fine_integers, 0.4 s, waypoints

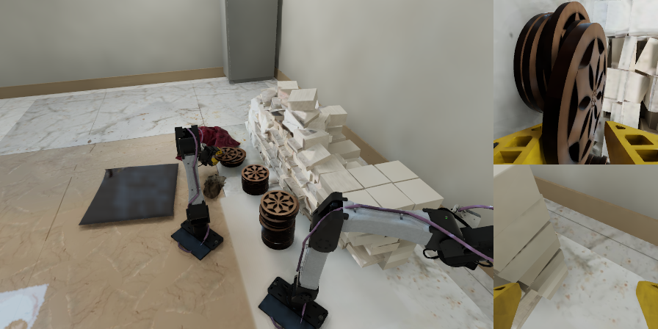R 271 -516 299, 84 0 -54, -2 -100 -3, 94. L 386 497 77, 88 -26 -39, 37 -13 92, 40. Camera -453 -394 919, 62 51 -60, 63 -77 -1
27146,-51563,29932,-27419,507,-15019,9440,38612,49666,7652,16700,12281,8289,4030

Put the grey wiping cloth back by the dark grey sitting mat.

27145,-51550,29947,-27414,503,-15022,9440,33121,50353,10144,16501,12357,7824,4438
